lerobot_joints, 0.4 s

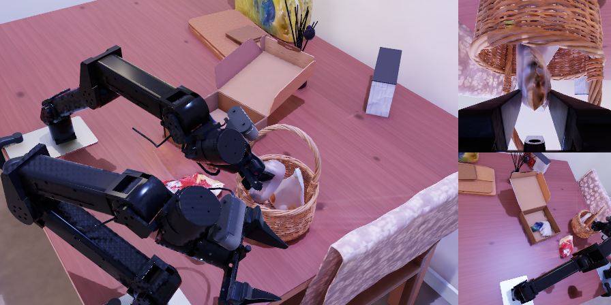R joints -57 26 35 -38 -20 1, 166 -453 199, 74 -50 -46, 63 76 19, 88. L joints -72 145 144 -57 -44 -52, 306 -207 151, 79 -12 -60, 12 99 -4, 32. Camera -141 -849 854, 37 67 -64, 87 -49 0
{"right_j1.pos": -57.1, "right_j2.pos": 25.6, "right_j3.pos": 34.7, "right_j4.pos": -38.2, "right_j5.pos": -19.5, "right_j6.pos": 1.1, "right_grip.pos": 100, "left_j1.pos": -71.6, "left_j2.pos": 145.5, "left_j3.pos": 144.1, "left_j4.pos": -56.8, "left_j5.pos": -44.0, "left_j6.pos": -52.2, "left_grip.pos": 36}

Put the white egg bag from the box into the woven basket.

{"right_j1.pos": -57.1, "right_j2.pos": 25.6, "right_j3.pos": 34.7, "right_j4.pos": -38.2, "right_j5.pos": -19.5, "right_j6.pos": 1.1, "right_grip.pos": 100, "left_j1.pos": -71.3, "left_j2.pos": 147.7, "left_j3.pos": 143.2, "left_j4.pos": -51.8, "left_j5.pos": -44.1, "left_j6.pos": -51.5, "left_grip.pos": 30}
